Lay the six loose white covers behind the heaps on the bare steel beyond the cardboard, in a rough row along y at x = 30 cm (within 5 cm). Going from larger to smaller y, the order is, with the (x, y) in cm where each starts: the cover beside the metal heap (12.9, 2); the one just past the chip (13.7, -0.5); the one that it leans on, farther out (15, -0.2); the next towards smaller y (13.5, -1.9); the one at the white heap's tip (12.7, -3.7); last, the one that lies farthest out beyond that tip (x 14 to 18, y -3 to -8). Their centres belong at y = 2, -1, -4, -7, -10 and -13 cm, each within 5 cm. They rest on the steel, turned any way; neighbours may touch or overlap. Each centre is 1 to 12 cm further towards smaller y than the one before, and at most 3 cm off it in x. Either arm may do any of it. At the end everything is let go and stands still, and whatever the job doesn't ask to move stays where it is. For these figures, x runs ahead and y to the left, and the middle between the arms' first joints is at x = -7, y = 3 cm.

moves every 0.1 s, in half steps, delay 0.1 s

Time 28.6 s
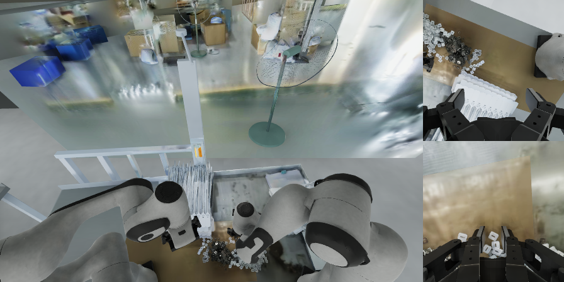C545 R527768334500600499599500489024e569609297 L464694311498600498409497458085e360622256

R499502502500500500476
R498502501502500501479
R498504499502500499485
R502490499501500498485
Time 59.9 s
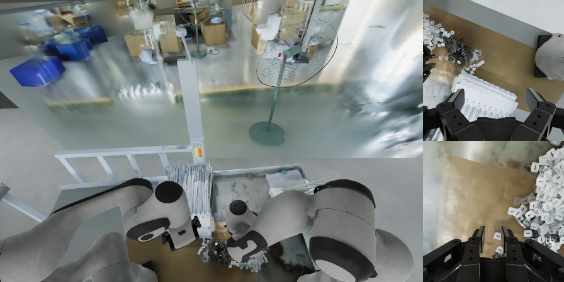C545 R519764333499600500528500404024e568608291 L464694311498600498409497458085e360622256

R492504490
R496508493500496500500
R498514493500494500500
R497512497
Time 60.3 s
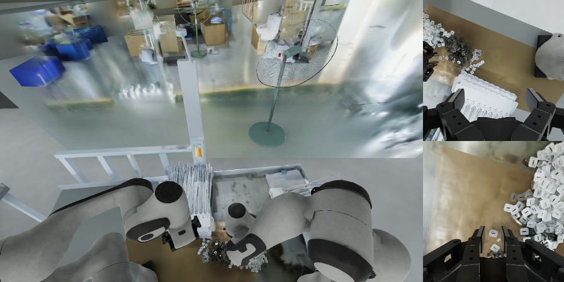C545 R517765331499600500531500405024e566609291 L464694311498600498409497458085e360622256

R498504499
hold
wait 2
R499504502
R499508502500498500500
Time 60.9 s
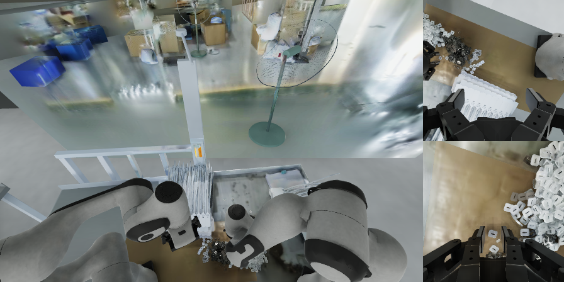C545 R517766331499600500532500405024e565610291 L464694311498600498409497458085e360622256

R499510502
R500508500
R500506500
R500506500
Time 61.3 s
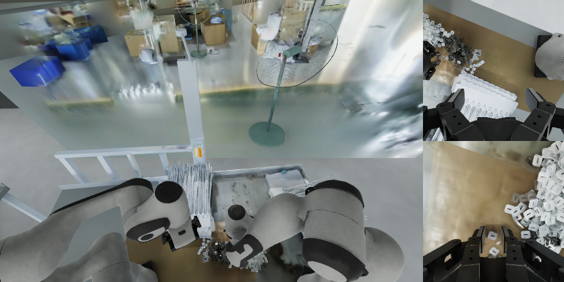C545 R517767331499600500533500405024e564610292 L464694311498600498409497458085e360622256

R499506502
R499506502
R498504501500500500476
R498504499500500500476
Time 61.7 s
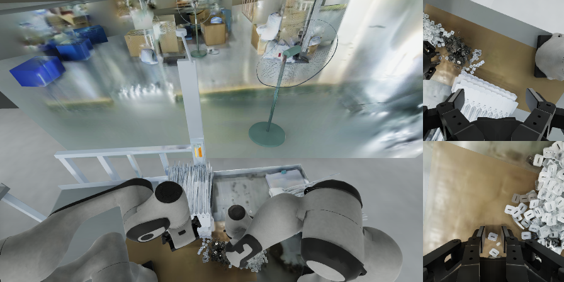C545 R517768331499600500533500405022e563611292 L464694311498600498409497458085e360622256

R498502499500500500479
R499504502500500500487
R499492502501500498486
R499478502501500498486
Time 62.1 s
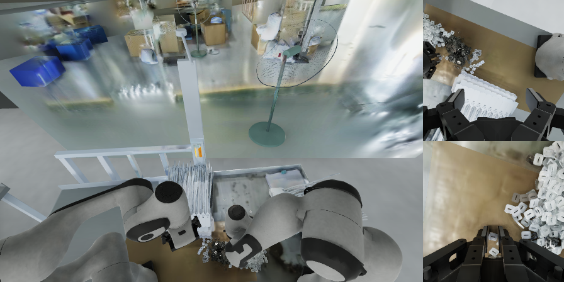C545 R517768331499600500533500406014e564611292 L464694311498600498409497458085e360622256

R500478500
R501488496
R504502499
hold
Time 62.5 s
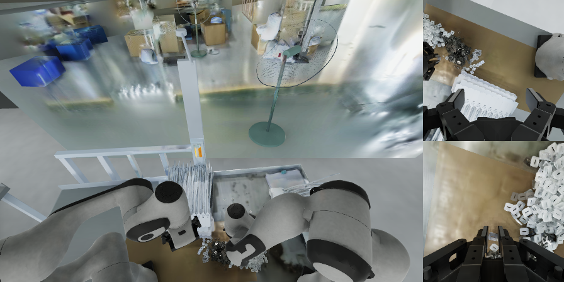C545 R517765331500600500533500405014e566609291 L464694311498600498409497458085e360622256

hold
hold
hold
R501490519
R502480538
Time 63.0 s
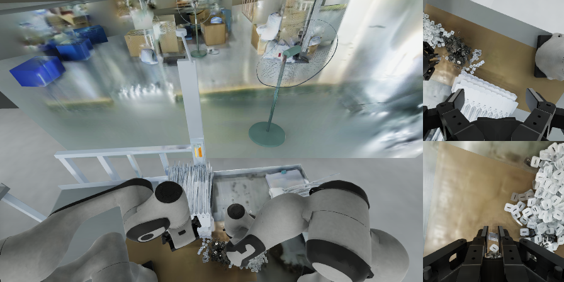C545 R517765331500600500533500406014e566609291 L464694311498600498409497458085e360622256

R504478561
R504482568
R504492559
R503498559
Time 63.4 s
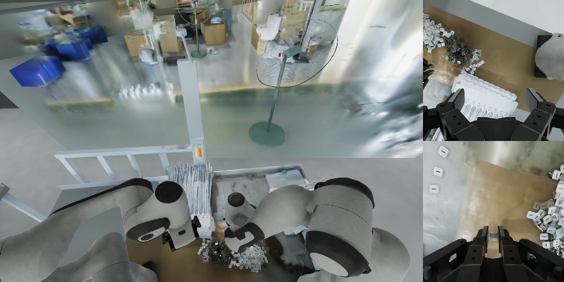C545 R518761342500600500532500405014e568609293 L464694311498600498409497458085e360622256

R501502563
R502502561
R503504559
R501508550
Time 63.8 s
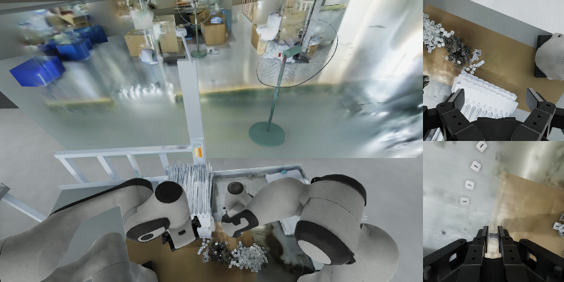C545 R519761355500600501532500405014e566611298 L464694311498600498409497458085e360622256

R501510550
R501508535
R498508524
R497510518
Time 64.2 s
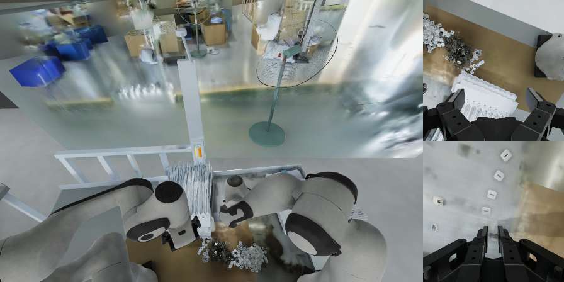C545 R519763365500600501533500405014e563614303 L464694311498600498409497458085e360622256

R500512521
R499510518
R498506514
R499506510
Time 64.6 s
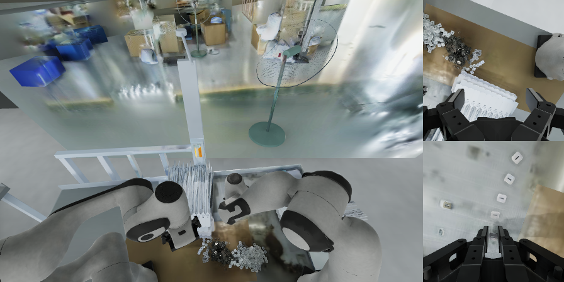C545 R519765369500600501533500405014e561616305 L464694311498600498409497458085e360622256

R500510508
R498514506
R497512503
R498506501
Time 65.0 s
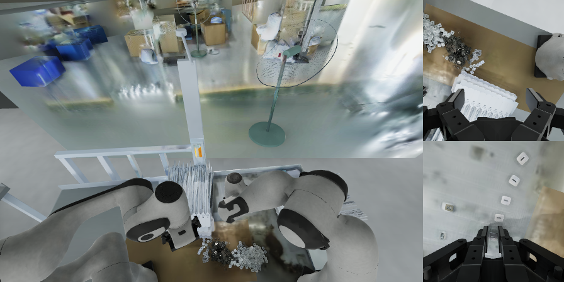C545 R519767370500600500533500405014e560618306 L464694311498600498409497458085e360622256

hold
hold
hold
R500498500499500502514
R500498500499500502513
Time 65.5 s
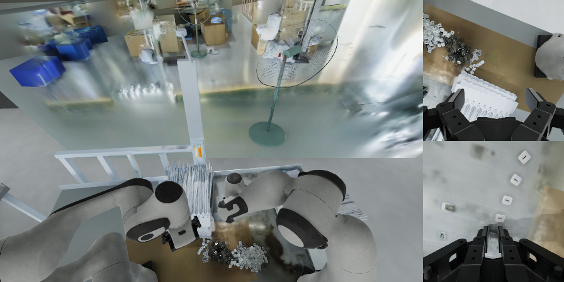C545 R519767370500600500533500405014e560618307 L464694311498600498409497458085e360622256

R500490494500500500513
R498482485500500500505
R493474459
R492474440
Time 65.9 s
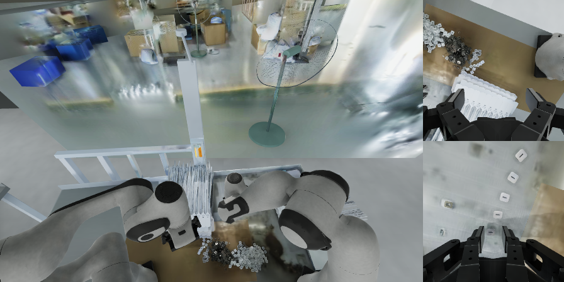C545 R518766369499600500533500406027e561617306 L464694311498600498409497458085e360622256

R493482442
R492490446
R493496444
R490496429
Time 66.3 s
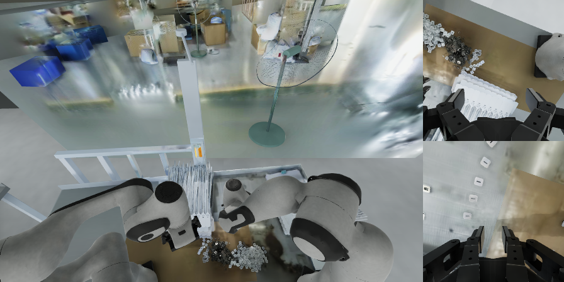C545 R516762356499600499533500406027e564612299 L464694311498600498409497458085e360622256

R491496448
R494500455
R493504450
R489504435
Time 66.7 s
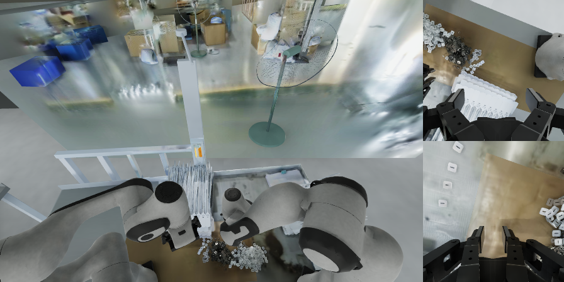C545 R514761345499600500533500406027e566610295 L464694311498600498409497458085e360622256

R490502445
R494504467
R497508474
R495510472
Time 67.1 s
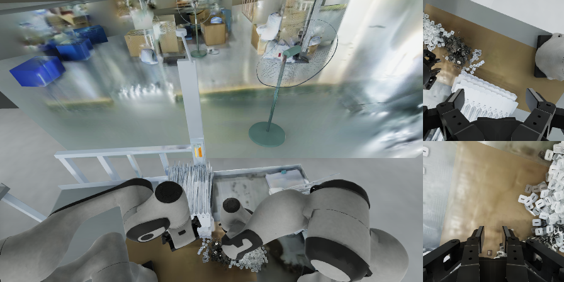C545 R512762335499600500533500406027e566609291 L464694311498600498409497458085e360622256

R496508476
R497506487
R497506489
R498506491
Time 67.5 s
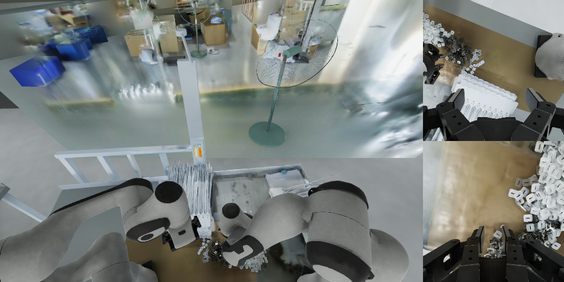C545 R511763330499600500533500406027e565609290 L464694311498600498409497458085e360622256

R498510491
R498512493
R498514493
R497510495
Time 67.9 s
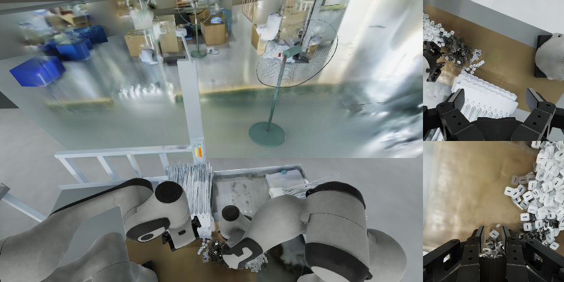C545 R511765329499600500533500406027e564610290 L464694311498600498409497458085e360622256

R498504499
hold
hold
R499506502
R499510502
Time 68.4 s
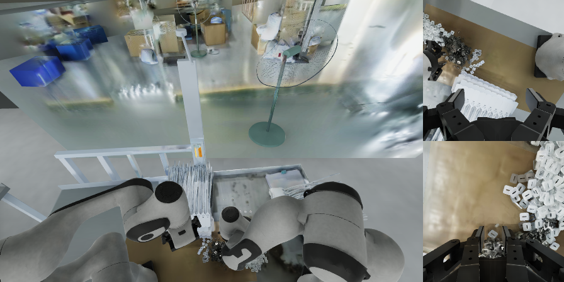C545 R511766328499600500533500405027e563611290 L464694311498600498409497458085e360622256

R499512502
R500508500
R500506500
R500506500
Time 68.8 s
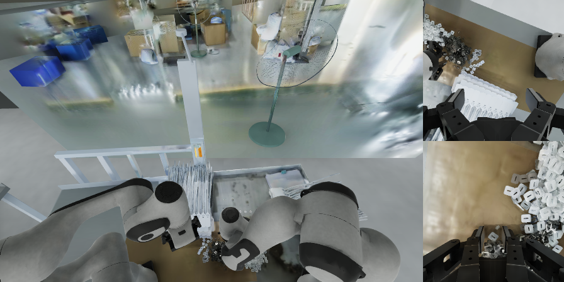C545 R511767328499600500533500405027e561611291 L464694311498600498409497458085e360622256

R500506500
R498504499
R498502501500502500473
R498502501500502500473
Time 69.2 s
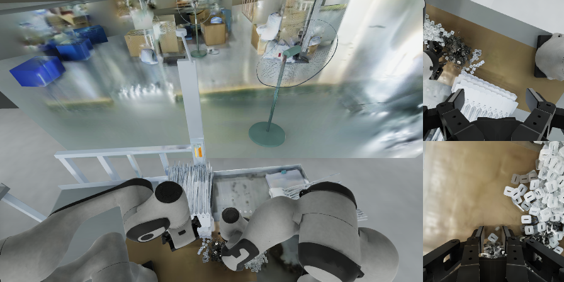C545 R511768328500600500533500405025e561612291 L464694311498600498409497458085e360622256

R497504503500502500477
R502504501500500500485
R502492501500500500485
R502478501500500500485
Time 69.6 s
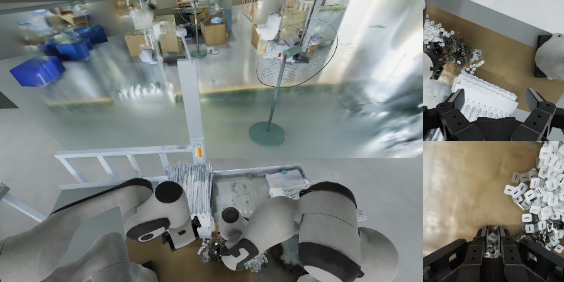C545 R511768328499600500532500405015e561612291 L464694311498600498409497458085e360622256

R502480499
R501486496
hold
hold
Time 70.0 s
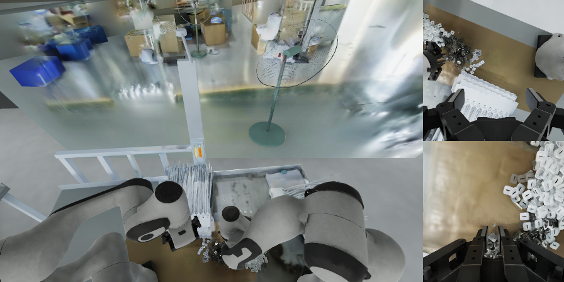C545 R511765328499600500532500405015e563610290 L464694311498600498409497458085e360622256

hold
hold
R500486521
R501476542
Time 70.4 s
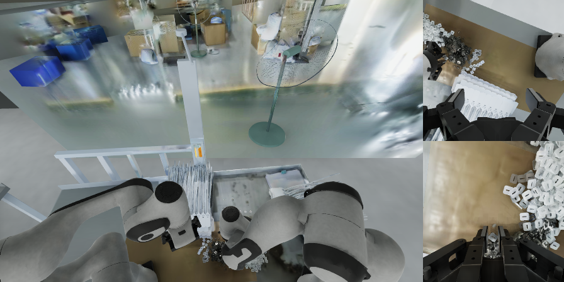C545 R511766328499600500532500405015e563610290 L464694311498600498409497458085e360622256

R501476563
R502484569
R501492563
R501496565
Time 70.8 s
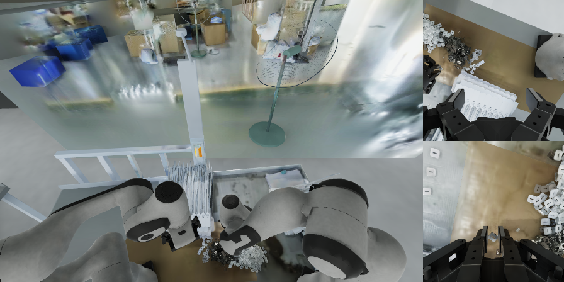C545 R511761341499600500532501405015e565610293 L464694311498600498409497458085e360622256

R500498566
R500502566
R499506564
R497508557
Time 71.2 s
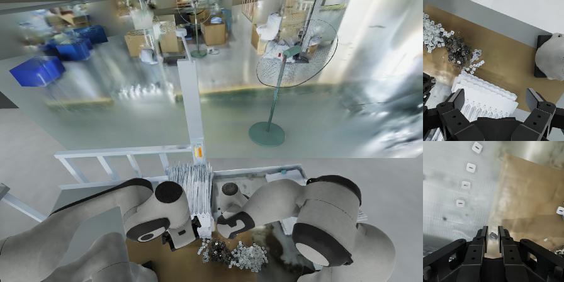C545 R512761355499600500532501405015e563613298 L464694311498600498409497458085e360622256

R498508551
R500508537
R499508527
R496510522
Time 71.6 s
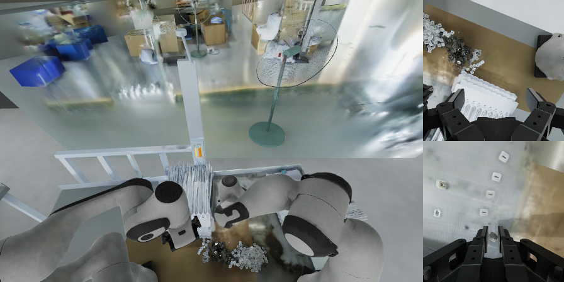C545 R512762365499600500532501405015e561616303 L464694311498600498409497458085e360622256

R498512522
R499510518
R499508512
R497506512
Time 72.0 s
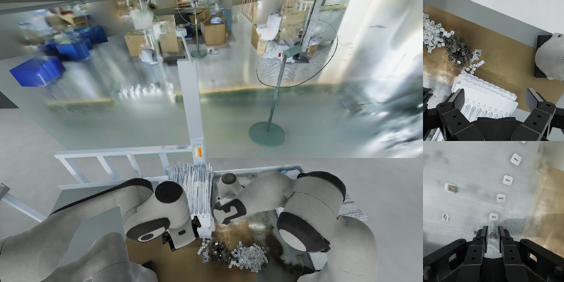C545 R512764368500600500532500405015e559618305 L464694311498600498409497458085e360622256

R498504508
R498508506
R499512502
R497512503
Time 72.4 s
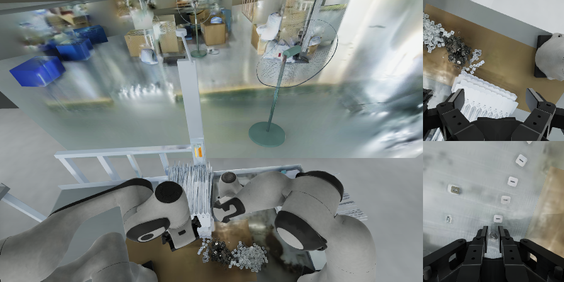C545 R512766370500600500532500405015e558619306 L464694311498600498409497458085e360622256

R497506503
hold
hold
hold
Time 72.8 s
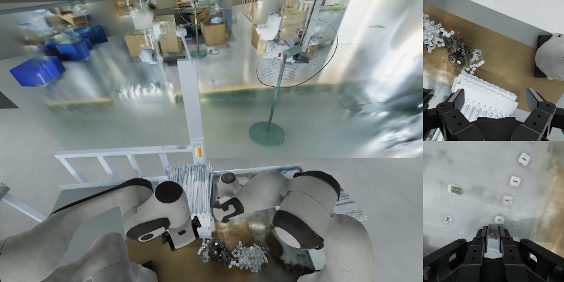C545 R512767371500600500532500405015e558620307 L464694311498600498409497458085e360622256

R500500500500500500515
R500498500500500500515
R500486500500500500515
R500476500500500500508
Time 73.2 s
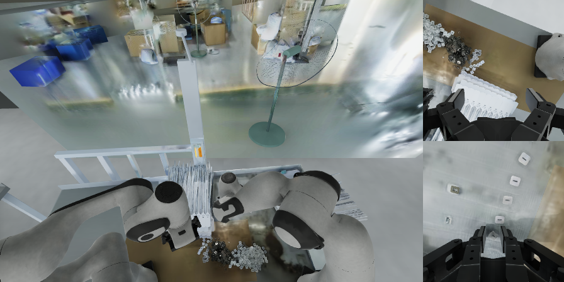C545 R512766371499600500532500405026e558619307 L464694311498600498409497458085e360622256

R509440496
R519414493
R533394484
R543396481
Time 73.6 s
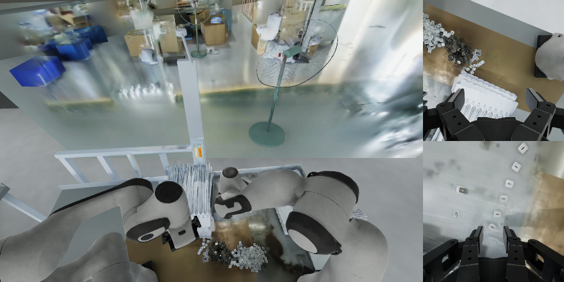C545 R513753370499600500532500405030e565613302 L464694311498600498409497458085e360622256

R531444486
R510484494
R498514501
R497510503
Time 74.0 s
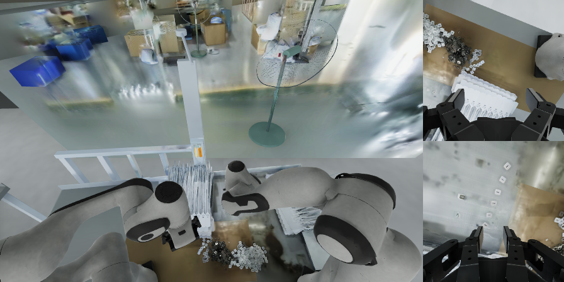C545 R518742368499600500532500405030e576607296 L464694311498600498409497458085e360622256

hold
hold
hold
hold
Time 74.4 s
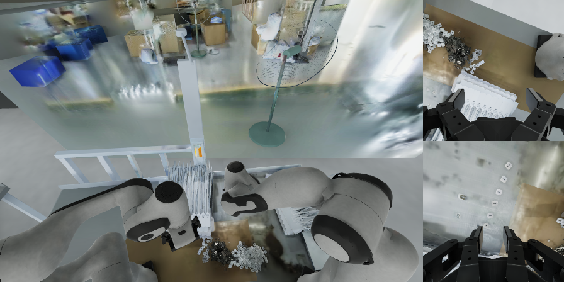C545 R518743368499600500532500405030e575607297 L464694311498600498409497458085e360622256

hold
hold
hold
hold
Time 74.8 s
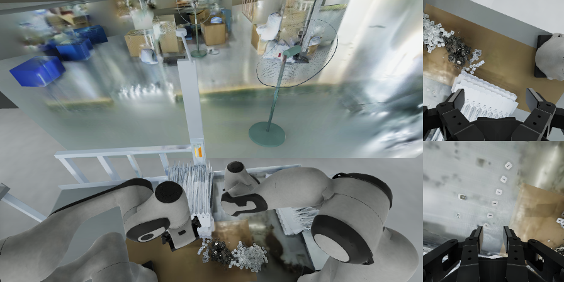C545 R518743368499600500532500405030e575607297 L464694311498600498409497458085e360622256

hold
hold
hold
hold
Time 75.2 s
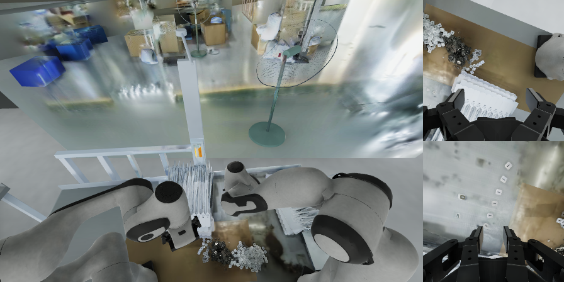C545 R518743368499600500532500405030e575607297 L464694311498600498409497458085e360622256

hold
hold
hold
